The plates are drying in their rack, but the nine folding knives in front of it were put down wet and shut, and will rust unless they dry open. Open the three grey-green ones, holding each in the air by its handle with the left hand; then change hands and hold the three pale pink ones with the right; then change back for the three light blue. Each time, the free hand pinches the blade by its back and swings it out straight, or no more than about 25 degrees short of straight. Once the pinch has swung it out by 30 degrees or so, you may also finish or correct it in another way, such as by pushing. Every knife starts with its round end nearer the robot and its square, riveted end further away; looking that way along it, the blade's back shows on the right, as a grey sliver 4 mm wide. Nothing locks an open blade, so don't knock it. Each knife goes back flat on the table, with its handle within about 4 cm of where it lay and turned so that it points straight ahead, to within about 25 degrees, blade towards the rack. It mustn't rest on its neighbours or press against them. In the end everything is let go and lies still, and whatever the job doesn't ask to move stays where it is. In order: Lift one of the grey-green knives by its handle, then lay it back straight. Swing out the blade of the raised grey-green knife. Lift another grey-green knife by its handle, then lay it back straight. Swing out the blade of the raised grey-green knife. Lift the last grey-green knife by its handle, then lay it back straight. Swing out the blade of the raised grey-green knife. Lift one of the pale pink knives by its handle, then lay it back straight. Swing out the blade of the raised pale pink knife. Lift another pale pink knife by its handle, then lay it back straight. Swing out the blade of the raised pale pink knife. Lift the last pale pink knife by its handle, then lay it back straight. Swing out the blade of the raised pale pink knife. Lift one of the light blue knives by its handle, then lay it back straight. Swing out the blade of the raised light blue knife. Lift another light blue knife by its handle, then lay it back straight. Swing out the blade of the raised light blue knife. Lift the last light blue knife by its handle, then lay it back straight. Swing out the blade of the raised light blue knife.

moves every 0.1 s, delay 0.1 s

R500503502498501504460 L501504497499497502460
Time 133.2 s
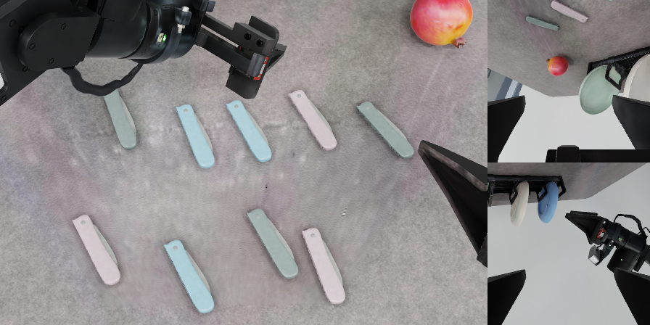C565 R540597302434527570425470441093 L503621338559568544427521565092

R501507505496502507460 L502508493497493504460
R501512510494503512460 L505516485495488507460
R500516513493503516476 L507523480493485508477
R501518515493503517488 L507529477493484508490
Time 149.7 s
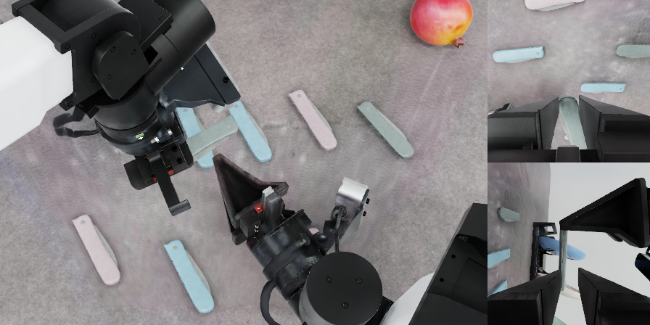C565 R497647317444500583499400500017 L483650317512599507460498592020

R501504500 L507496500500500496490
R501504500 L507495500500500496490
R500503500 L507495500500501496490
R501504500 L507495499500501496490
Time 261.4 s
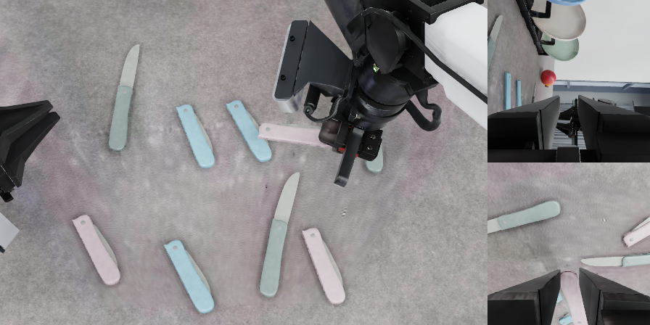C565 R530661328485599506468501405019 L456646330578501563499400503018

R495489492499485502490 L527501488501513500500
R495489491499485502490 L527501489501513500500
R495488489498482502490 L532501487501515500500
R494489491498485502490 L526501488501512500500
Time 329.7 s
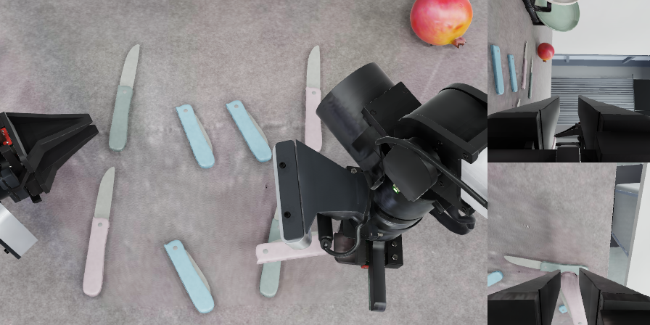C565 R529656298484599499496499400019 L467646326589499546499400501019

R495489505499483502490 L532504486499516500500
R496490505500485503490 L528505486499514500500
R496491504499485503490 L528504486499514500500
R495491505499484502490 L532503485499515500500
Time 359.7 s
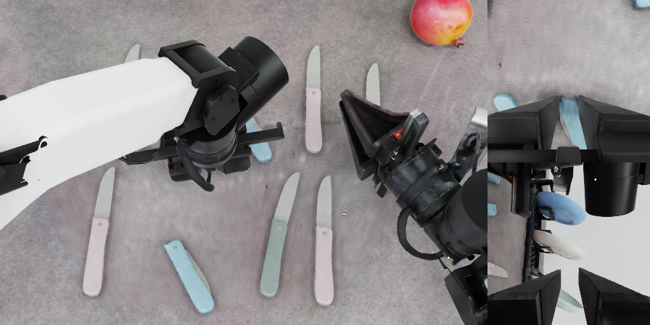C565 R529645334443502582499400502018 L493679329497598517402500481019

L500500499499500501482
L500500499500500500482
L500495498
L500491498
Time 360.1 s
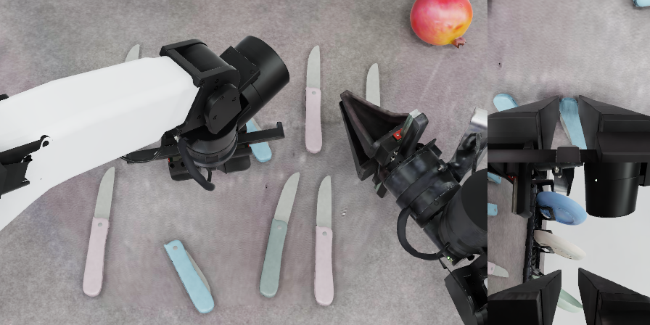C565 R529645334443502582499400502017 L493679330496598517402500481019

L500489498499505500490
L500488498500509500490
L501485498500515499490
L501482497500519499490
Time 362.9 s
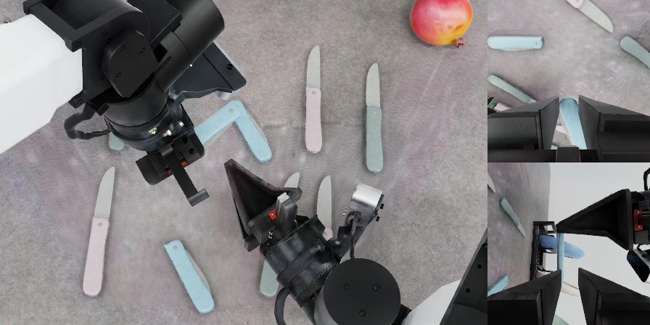C565 R499646315443500582500400500017 L485650319512599509451498587019

R494503502 L503495495499506497490
R494503504 L503495495499507497490
R494503504 L502495495500507497490
R497504503 L502495495500505497490
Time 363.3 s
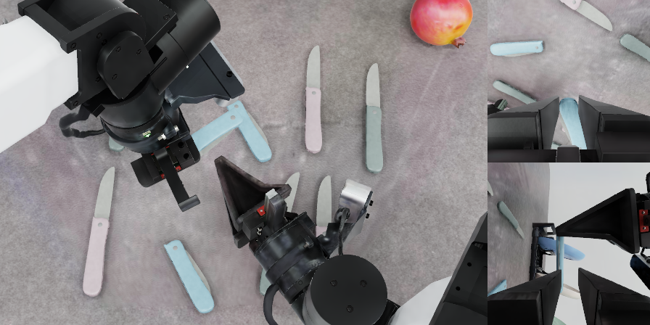C565 R497646316443500582500400500017 L485650318513599508458498591019

R498503503 L504494496500504497490
R499503502 L504494497500502497490
R499503500 L504494498500501497490
R499504500 L504495498499501497490
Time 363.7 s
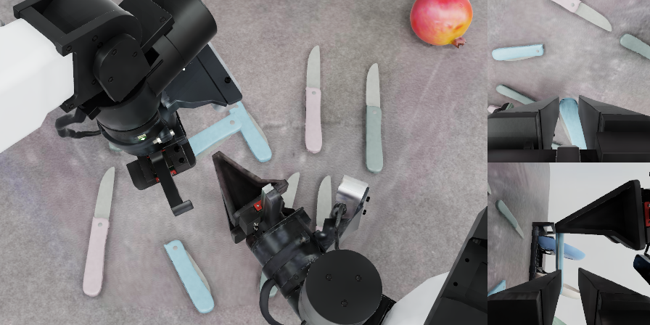C565 R497646317444501583499400500017 L484650317513599508460498592019

R499504500 L504495498499501497490
R499503499 L504495497
R499502499 L504496497
R499502499 L504496497
R499502499 L503497498
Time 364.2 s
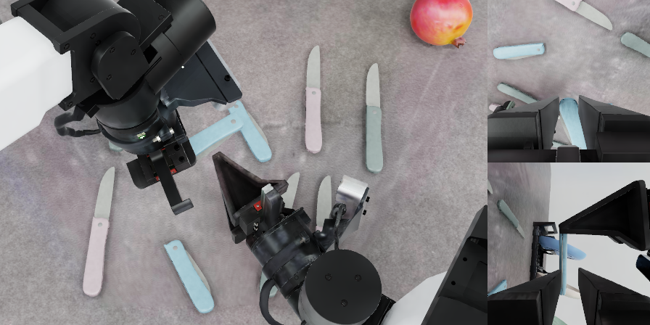C565 R497647317444501583499400501017 L484649317514599507461499592019

R499502499 L503497498
R499502499 L503496498
R499502500 L502497498
L501498499
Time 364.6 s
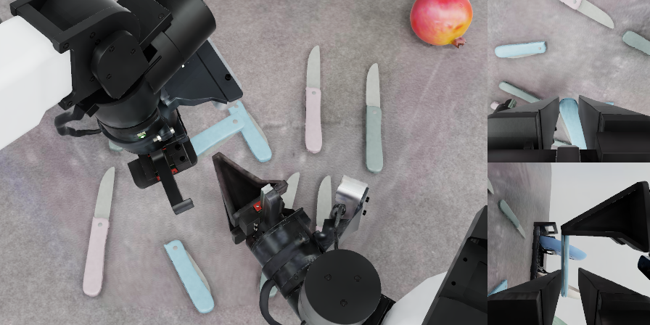C565 R497647317444501583499400501017 L485649317515599507461499592019

L501499499
L501499499
L501499499
L501499499
L501499499
L501499499
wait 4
R499500501
R497501503
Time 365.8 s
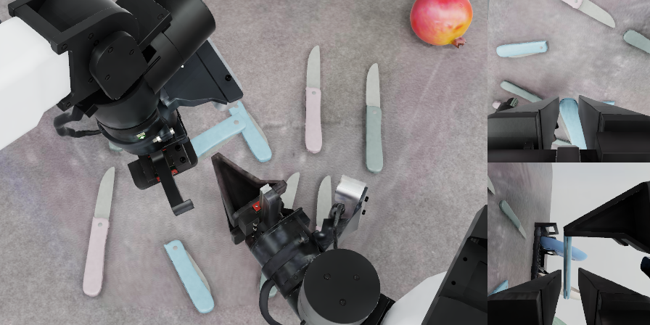C565 R496647317443502582498400501017 L485649317515599507461500592019

R496501504500499500500
R496502504
R497501503
R498500502
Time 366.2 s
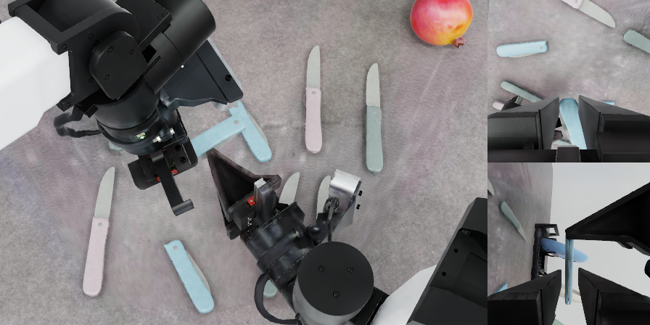C565 R495648319443502582498400501017 L485649317515599507461500592019

hold
hold
hold
hold
R500500500500499500482
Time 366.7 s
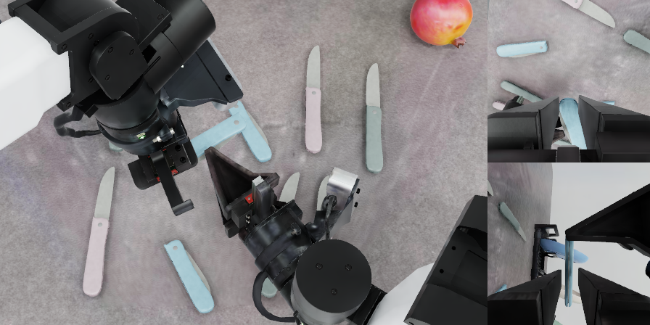C565 R495648319443502582498400501017 L485649317515599507461500592019

R500500500500499500482
R500500500500500500495
hold
hold
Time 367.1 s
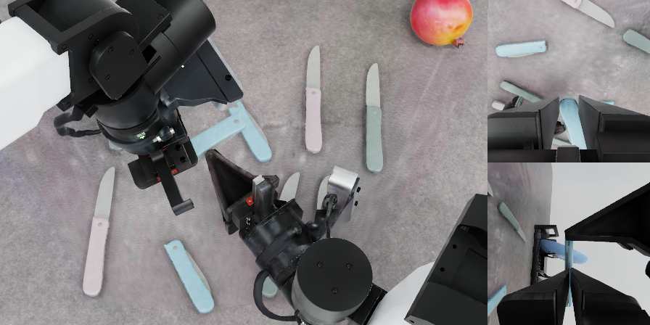C565 R495648319442502582499400501002 L485649317515599507461499592019

hold
R499500498500498499499 L498500499500502500490
R498500495500495499499 L495500499500505500490
R495501490500490499499 L489500499500511500490
R493501487500486499499 L484500499500515500490
R491499484500482500499 L481499499500519501490
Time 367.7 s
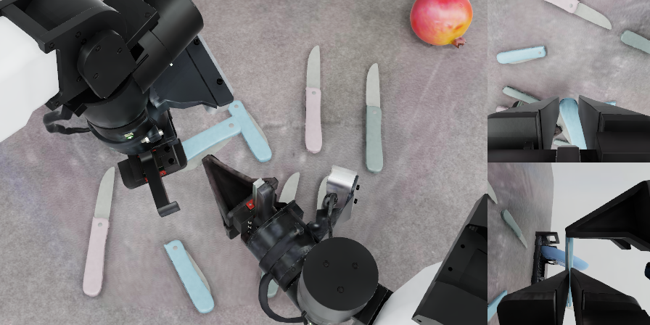C565 R493648317436502577498400501002 L482649316516599506468500595019

R491499482500480500499 L480499499501522501490
R491500481500479500499 L480500500501523500490
R491499482500479501499 L481500500501523500490
R492499482500480501499 L483500500500523500490
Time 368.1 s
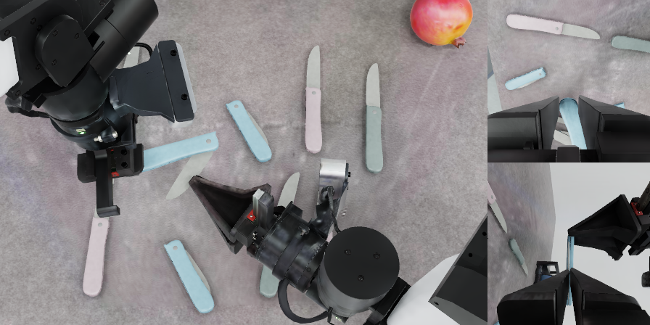C565 R490648311419503558497400501002 L475648316517599502493500600019

R492498482500480501499 L484499500500523500490
R492498483499480501499 L485499500500524500490
R491498484499479501499 L485499500501523500490
R491499484499479500499 L486500500501523500490
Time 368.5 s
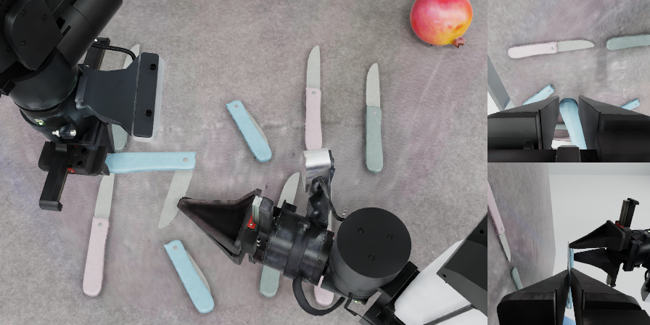C565 R487648305406503535497400500002 L468648316516599497520500598019

R492499484499479500499 L487500499500523500490
R492499484499479501499 L489500499500524499490
R492499485499479501499 L490500499500523499490
R492499486499480500499 L491501498499523499490
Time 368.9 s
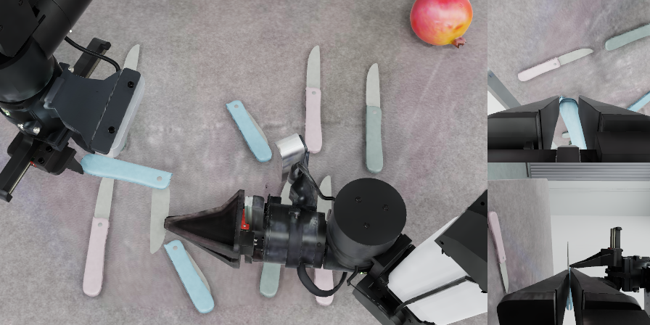C565 R484648300400502509498400500002 L463648316514599493546500589019

R492499486499480500499 L492501498499523499490
R491499486499479500499 L493501497499523499490
R491499487499479500499 L494500497499523500490
R495499492499487500499 L498500497499515499490
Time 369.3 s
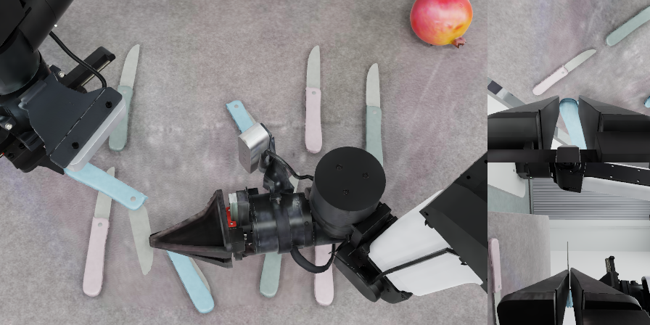C565 R480647295402502483498400500002 L459648316512599489569500572019

R496500493499489500499 L499501497499512499490
R495500493499488500499 L498501496499513499490
R494499493499488499499 L498501496499513499490
R494499493499488499499 L498501496499513499490
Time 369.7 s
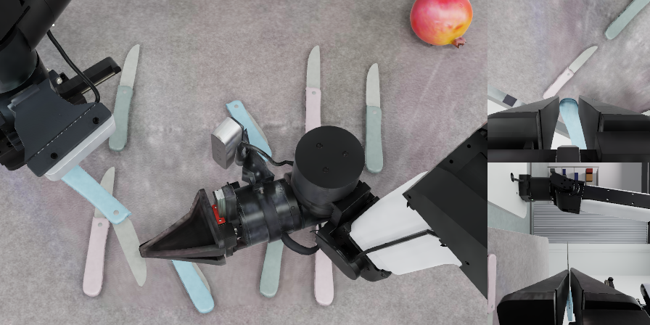C565 R479647292406501467498400500002 L458648316510599487581500559019

R494500494499488499499 L498501496499513500490
R495500495499491500499 L498501497499510500490
R496500496499494500499 L499501497499507500490
R497500497500495500499 L500501497499506500490
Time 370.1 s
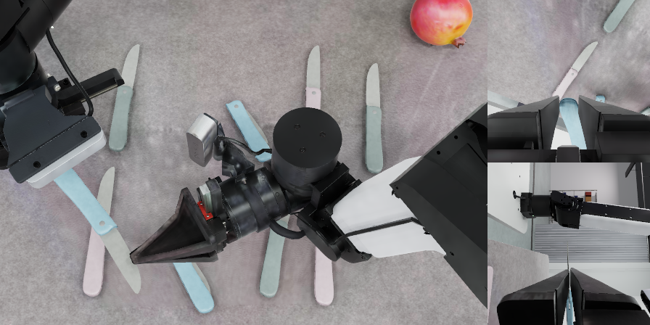C565 R477647291411501455498400501002 L457648315508599486588499547019

R498500498500497500499 L500500497498504500490
R498500499 L500500498
L500501497
L500501497
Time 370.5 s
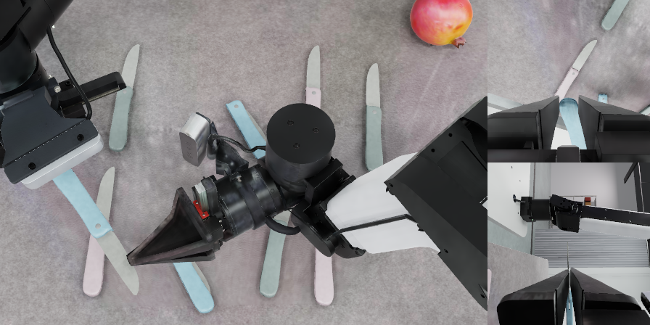C565 R476647290412501452498400501002 L457648315507599486590499543019

L500501497
L500501497
L500501497
L500500498
L500500498
L500500498
L500501498
L500501498
L501500498
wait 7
R500500500500500500525
R500500500500500500525
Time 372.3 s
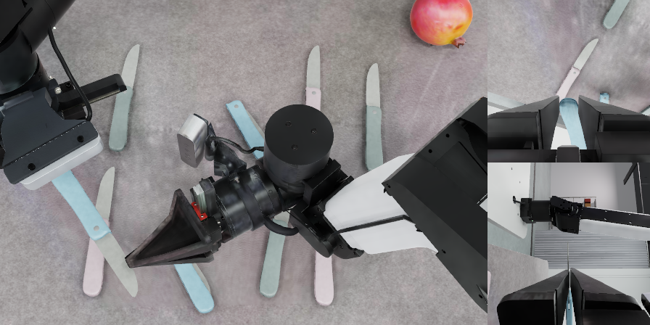C565 R476647290413501451498400501005 L457648314507599485590500543019

R501500500500500500516
L496501500
L496501501
L496501501
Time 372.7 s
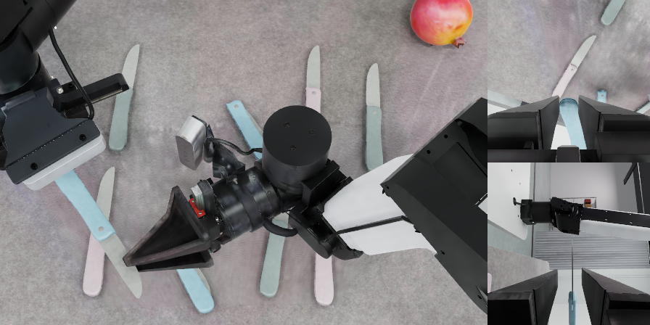C565 R476647289413501451497400502024 L458648314509598484590499543019

L496501501
R506500504 L496501501
R511500506 L496501501
R512499507501504501500 L496501502
R511498505501507501500 L497500502
R516498510501514501500 L498500502501495501490
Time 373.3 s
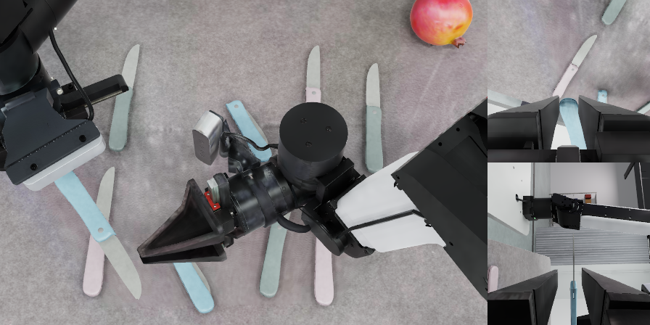C565 R480648292411501454497400503024 L458648314509598484590499543019

R522498516501519501500 L500501503501491501490
R528497521502520501500 L504502505501485501490
R530496523502519501500 L507502506501481500490
R520497516502512501500 L506502505501486500490
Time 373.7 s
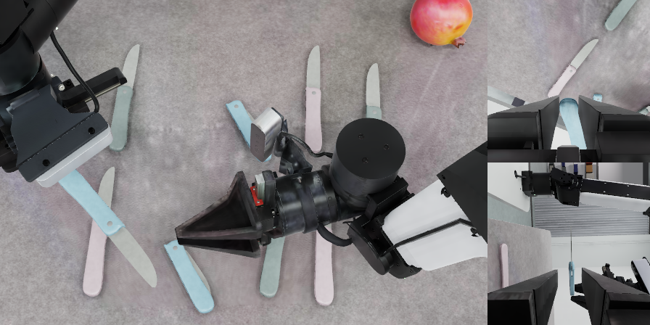C565 R489647298403502476497400503024 L459648314510598485584500555019

R520498515502512501500 L507503505501486500490
R526498517502515500500 L510505506501483500490
R521497515502512501500 L508504506500486500490
R521497516502513501500 L508505507500485500490
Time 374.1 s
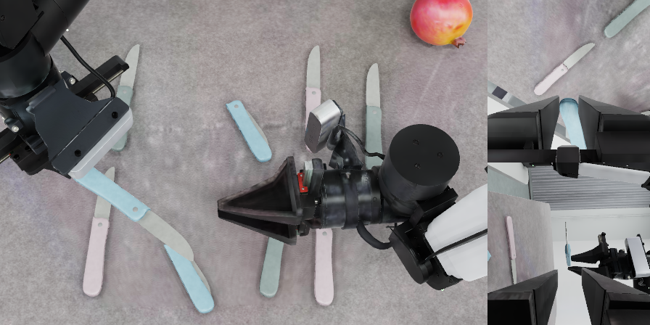C565 R498647305400502495498400503024 L462650316512598487571500570019

R527497518501515500500 L510506507501482500490
R522497515501512500500 L509505506501486500490
R521498515502513500500 L509505506501485500490
R526498517502515500500 L509506507501482500490
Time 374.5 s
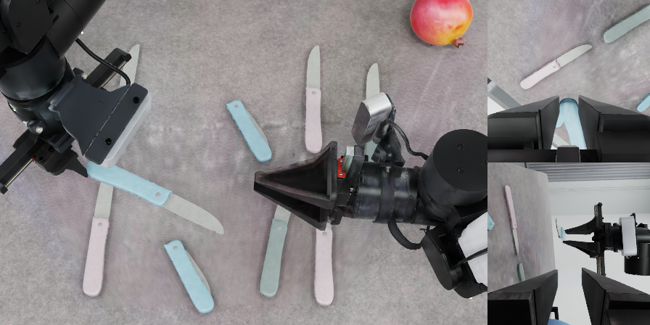C565 R507647311401502512498400503024 L465651317514598489557501582019

R521497515502512501500 L508505507501486499490
R522497515502513500500 L508505507501485499490
R527497518501515500500 L510507507501483499490
R522498515501513500500 L508506506501486500490
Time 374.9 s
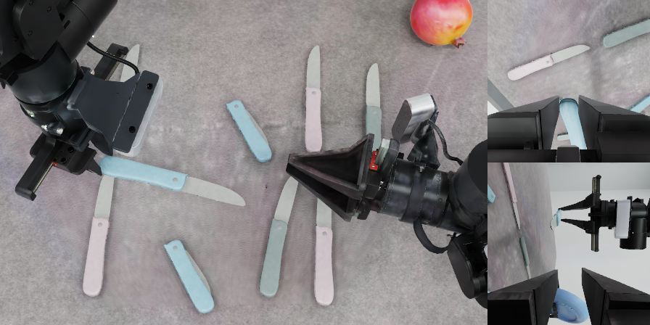C565 R516646317404502530499400503024 L468653318516598492540501592019

R522498515501513500500 L508506507501485500490
R527497517502515500500 L509507508501482500490
R522497515502512500500 L508506508502486500490
R522497515502512500500 L507506508502486500490
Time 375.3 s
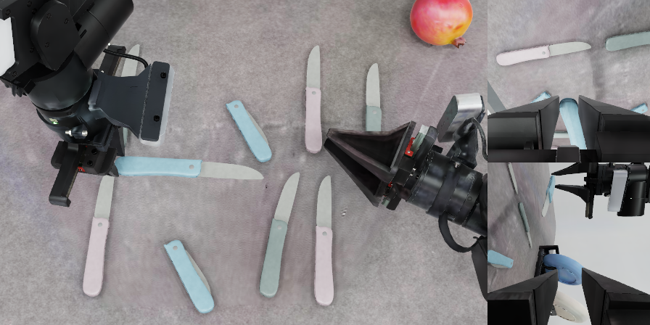C565 R526646323412502547499400503024 L471656319517598494521503598019

R527496518502515500500 L508507509502483500490
R522497514501513500500 L506506508502486500490
R520497513501514500500 L507506509502484500490
R523497515501516500500 L508508510502481500490
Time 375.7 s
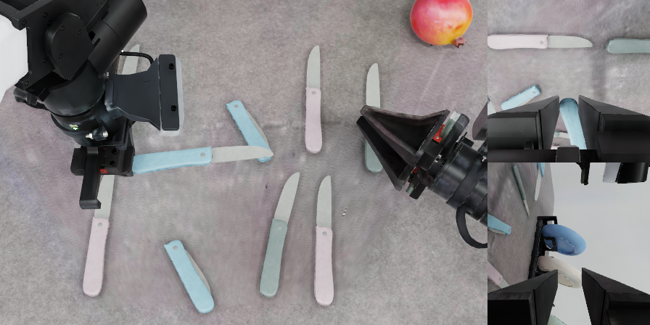C565 R534646329421502562500400503024 L473658320518598497503503600019

R524497516501519500500 L510510510503478500490
R520497513501518500500 L510510511503477500490
R514497509501513500500 L511510512503476500490
R510497507501510500500 L510510512502476500490
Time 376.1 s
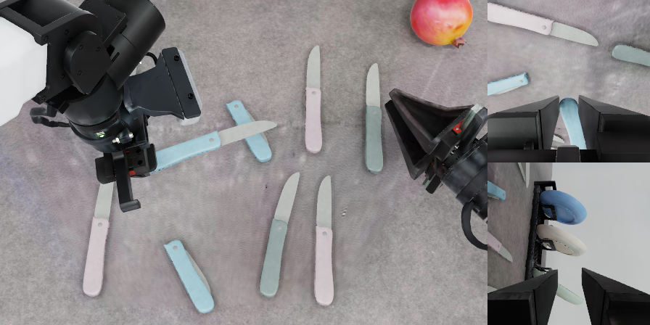C565 R542645335437502578500400503024 L477662322517598501476503597019

R505498503501506500500 L510510511502476500490
R503498502501504500500 L509510511503477500490
R501498501 L510510512503477500490
R500498500 L510510512503476500490
